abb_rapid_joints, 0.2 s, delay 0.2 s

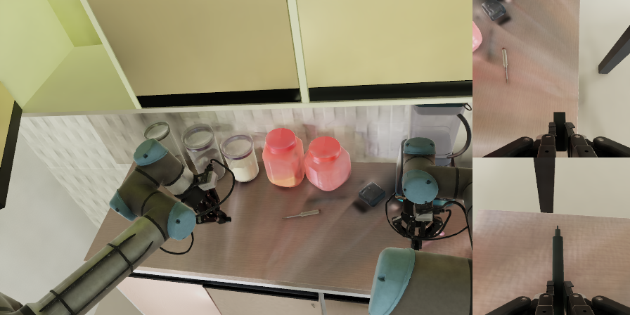R joints 85 -65 90 -94 -93 -9, 540 -314 52, -36 -2 -93, -6 100 0, 14. L joints 65 -95 105 -111 -107 -122, 471 218 237, 3 -35 -94, -100 -9 0, 14. Camera -128 -186 1160, 64 31 -71, 21 -95 -23
T_ROB_R: MoveAbsJ [84.6,-65.4,90.0,-93.9,-93.2,-8.6], vmax, fine, tool0;
T_ROB_R: g_MoveTo 13.9;
T_ROB_L: MoveAbsJ [64.8,-94.9,105.2,-111.0,-107.3,-121.7], vmax, fine, tool0;
T_ROB_L: g_MoveTo 13.6;

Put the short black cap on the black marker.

T_ROB_R: MoveAbsJ [86.6,-65.9,89.5,-94.6,-91.7,-0.2], vmax, fine, tool0;
T_ROB_R: g_MoveTo 0.3;
T_ROB_L: g_MoveTo 0.0;
